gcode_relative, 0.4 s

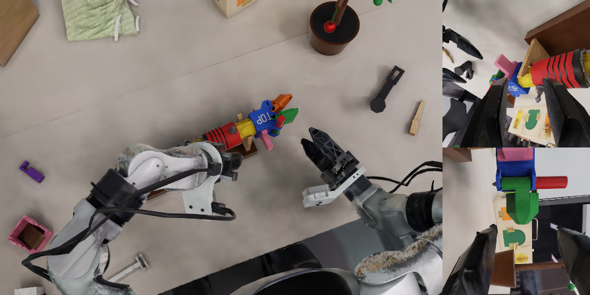R 278 -181 91, 93 36 1, 1 -5 100, 50. L 278 -21 142, 19 -52 -83, 59 74 -33, 28. Camera 66 65 940, 28 -10 -96, -33 -94 0

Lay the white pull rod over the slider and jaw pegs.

T2 G91 G1 X-14.6 Y35.7 Z-12.0 A-2.2 B9.4 C13.2 S27.6
